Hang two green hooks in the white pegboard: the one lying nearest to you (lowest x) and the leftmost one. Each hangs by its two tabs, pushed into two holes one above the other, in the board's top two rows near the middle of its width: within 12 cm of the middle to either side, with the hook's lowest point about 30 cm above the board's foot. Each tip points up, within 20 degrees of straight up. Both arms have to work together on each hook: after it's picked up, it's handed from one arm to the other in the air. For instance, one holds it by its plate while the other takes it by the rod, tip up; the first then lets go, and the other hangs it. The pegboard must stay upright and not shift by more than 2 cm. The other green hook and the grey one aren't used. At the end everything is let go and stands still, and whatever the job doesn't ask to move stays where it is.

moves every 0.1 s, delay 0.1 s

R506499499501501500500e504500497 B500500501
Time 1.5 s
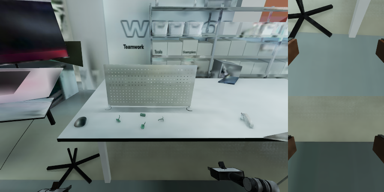C526 R616704399500565576600499501075e624669257 L380716376499565576600498503075e378672234 E500526

R523494494504502499500e515500488
R545486488507504498500e530499476
R562477481510505497500e544496466
R570465475513504496500e554490456
R571453469514503496500e562481450
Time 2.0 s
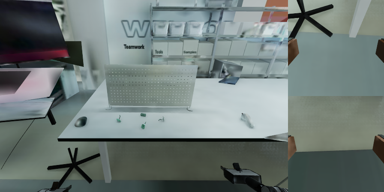C526 R641693392507551586600497494075e641665244 L380716376499565576600498503075e378672234 E500526

R564440465516500495500e568470446
R549428463517496494500e570458445
R528422462515493495500e569447449
R505420464514489497500e565436456
R484423466513485499500e560429464
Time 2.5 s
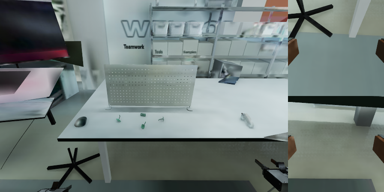C526 R661651374500520598600492502075e677642219 L380716376499565576600498503075e378672234 E500526

R467431467509483500500e553425475
R454441468506482502500e545425486
R448451470504482504500e536429495
R449463472502484504500e527437502
R455474476500486504500e519449506
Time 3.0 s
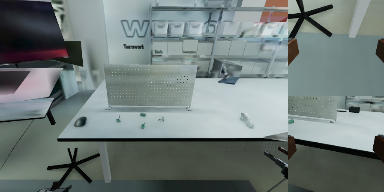C526 R637619356467506594594497533075e700606211 L380716376499565576600498503075e378672234 E500526

R466483482499490503500e514462507
R481491489499494502500e507479505
R494494496e505489503 Le499505500
Le499509500
R500503500 L500505501
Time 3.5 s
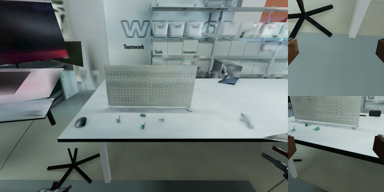C526 R628615351457506590590501543075e704593213 L380717376499565576600497503075e378672234 E500526

hold
hold
L497500498e496500498
L487503493e486499494
L473506487499500499500e473496488
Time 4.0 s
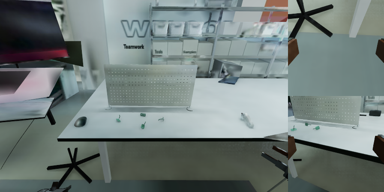C526 R628614351457506590590501543075e705593213 L378717375499565576600498503075e372671232 E500526

L461507482498500498500e460492484
L452505478499500498500e449487480
L446501475499500498500e440480477
L443495474498500497500e434472478
L443486475498501497500e431463479
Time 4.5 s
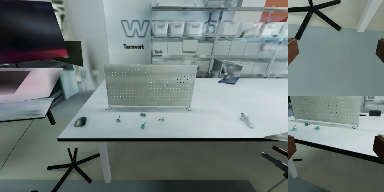C526 R628614351457506590590501543075e705593213 L352717362503567574600492503074e346661222 E500526

L447478477499502497500e430454482
L454471482499503497500e432446488
L464466486498504496500e436440496
L475462491498505495500e441435503
L487461495498506495500e449433510
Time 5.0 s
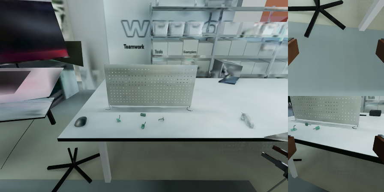C526 R627614351457506590590500543075e705593213 L330700353514567573599483497074e312632217 E500526

L498462498497506495500e457434517
L508465500496505495500e466437523
L516470502496505494500e474442527
L520475502495506494500e481448529
L521480502495505496500e487457527
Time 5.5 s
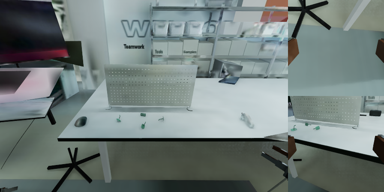C526 R627614351457506590590500543075e705593213 L335681354529569566595471489074e293601227 E500526

L521485502497504497500e492466524
L517491500497503497500e496476518
L510496499498501498500e498487510
L504498500e499495504
L501501498
